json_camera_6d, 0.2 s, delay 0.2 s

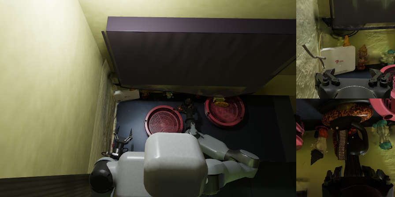R 308 23 1434, 9 -74 66, -100 -8 4, 52. L -164 213 1351, 19 -79 58, 98 18 -7, 89. Camera 1540, -1 -36 -93
{"right": {"position": [0.308, 0.023, 1.434], "rotation": [-0.023, 0.663, 0.749, -0.996, -0.081, 0.041], "gripper": 0.052}, "left": {"position": [-0.164, 0.213, 1.351], "rotation": [0.048, -0.581, -0.813, 0.981, 0.181, -0.071], "gripper": 0.089}}

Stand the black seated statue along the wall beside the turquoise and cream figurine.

{"right": {"position": [0.308, 0.017, 1.428], "rotation": [-0.025, 0.663, 0.749, -0.995, -0.086, 0.043], "gripper": 0.012}, "left": {"position": [-0.164, 0.213, 1.351], "rotation": [0.048, -0.581, -0.813, 0.981, 0.181, -0.071], "gripper": 0.089}}
